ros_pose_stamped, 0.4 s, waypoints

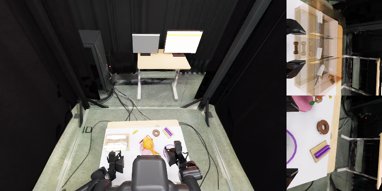R 364 -237 151, 82 8 -57, 12 -99 3, 105. L 350 241 66, 89 2 -46, 2 -100 0, 56. Camera -42 38 1211, 68 -4 -73, -3 -100 2
right_pose: {position: {x: 0.3640, y: -0.2366, z: 0.1514}, orientation: {x: -0.884, y: -0.057, z: -0.464, w: 0.016}}
right_gripper: {position: 0.1046}
left_pose: {position: {x: 0.3503, y: 0.2413, z: 0.0662}, orientation: {x: -0.855, y: -0.009, z: -0.518, w: 0.008}}
left_gripper: {position: 0.0559}

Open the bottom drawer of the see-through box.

left_pose: {position: {x: 0.3264, y: 0.2410, z: 0.0206}, orientation: {x: -0.856, y: -0.010, z: -0.516, w: 0.007}}
left_gripper: {position: 0.0546}
